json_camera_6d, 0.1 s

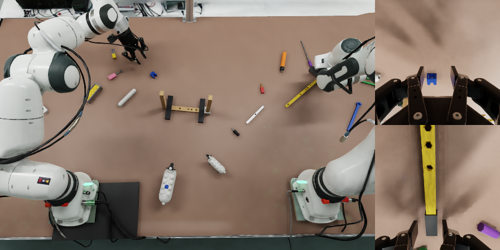R 727 -265 1198, 26 12 96, -64 -72 27, 40. L -247 -350 1198, 40 59 70, 63 -73 26, 46. Camera 1055, 0 -34 -94
{"right": {"position": [0.727, -0.265, 1.198], "rotation": [-0.721, 0.684, 0.111, -0.640, -0.719, 0.271], "gripper": 0.040}, "left": {"position": [-0.247, -0.350, 1.198], "rotation": [-0.668, -0.338, 0.663, 0.630, -0.732, 0.261], "gripper": 0.046}}

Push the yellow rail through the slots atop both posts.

{"right": {"position": [0.727, -0.265, 1.203], "rotation": [-0.728, 0.676, 0.114, -0.633, -0.726, 0.269], "gripper": 0.040}, "left": {"position": [-0.247, -0.350, 1.198], "rotation": [-0.668, -0.337, 0.663, 0.629, -0.732, 0.261], "gripper": 0.046}}
